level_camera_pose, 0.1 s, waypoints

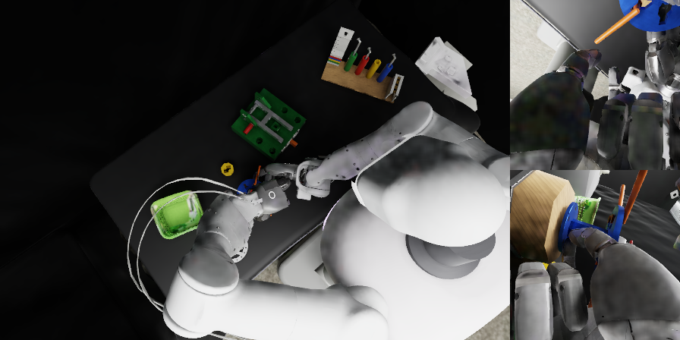R -7 1147 157, -71 34 -61, 44 -47 -77, 0, tips -36 -92 188, -35 -96 188, -22 -78 94, -2 -80 88, 17 -86 79. L 47 1065 93, 0 100 -2, 75 1 66, 20, tips -50 82 189, -49 111 190, -27 82 91, -7 83 86, 12 89 76. Camera 1208, -1 98 20, 100 1 0
R498787289429534439544453423000t500500500i500500500m500500500r500500500l500500500 L512766273500600498575501566020t500500500i500500500m500500500r500500500l500500500

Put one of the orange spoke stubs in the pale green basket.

L510773272500600498575501566020
